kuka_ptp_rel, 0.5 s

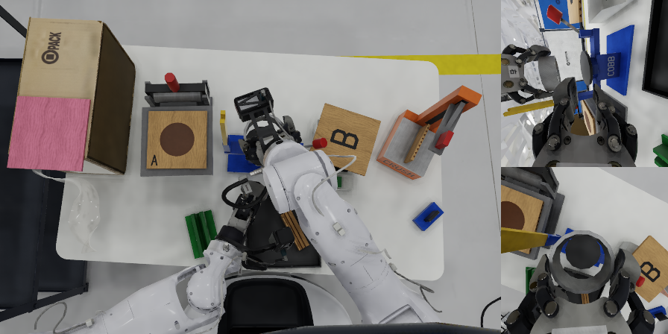R joints -42 -95 56 -87 -85 16 74, 502 5 201, 54 19 -82, 32 -95 -1, 102. L joints 47 -54 -12 -98 141 9 -40, 392 24 142, 84 -44 -31, -30 9 -95, 26. Camera 300 40 983, 17 0 -99, -3 -100 0

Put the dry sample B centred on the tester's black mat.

R: GRIP(61.5)
L: PTP_REL {A1 0.29, A2 -8.64, A3 -0.10, A4 9.03, A5 5.60, A6 3.01, A7 2.53}
L: GRIP(26.6)
